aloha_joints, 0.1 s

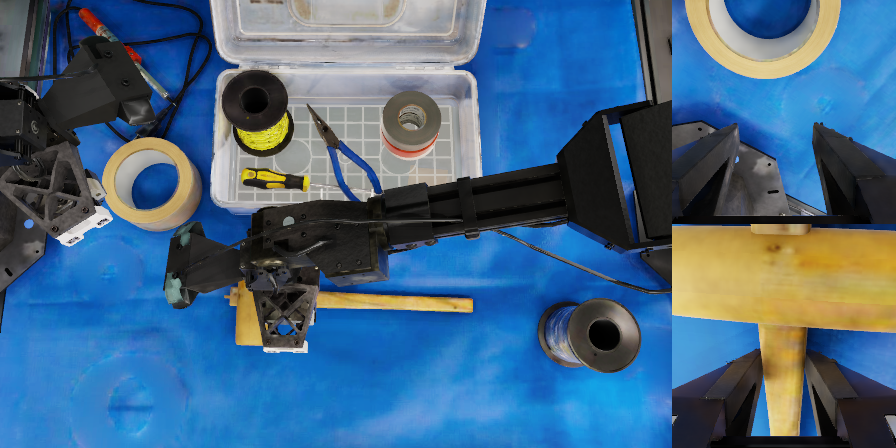R joints 6 45 -25 11 71 3, -93 58 18, -17 -3 -99, 99 -2 -17, 21. L joints 4 -29 47 0 72 -30, 13 276 143, 0 1 -100, -82 -57 0, 35. Camera -140 11 678, 21 0 -98, 1 -100 0
[0.077, -0.498, 0.816, -0.008, 1.263, -0.531, 0.56, 0.111, 0.781, -0.437, 0.191, 1.246, 0.059, 0.33]

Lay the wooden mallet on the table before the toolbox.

[0.077, -0.498, 0.816, -0.008, 1.263, -0.531, 0.57, 0.115, 0.778, -0.447, 0.197, 1.239, 0.054, 0.00]
